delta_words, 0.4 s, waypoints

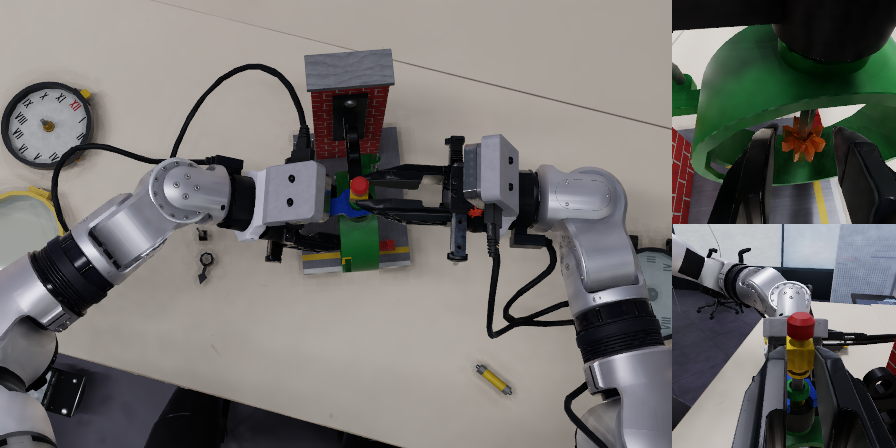R 28 642 160, -100 -1 5, 5 1 100, 15. L 15 760 160, 88 48 -6, -6 0 -100, 31. Camera 848, 0 98 20, 100 0 0

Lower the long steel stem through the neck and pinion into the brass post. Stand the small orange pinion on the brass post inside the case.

R down 9 tipaway 0 close 15 L left 10 up 1 tipaway 0 open 1
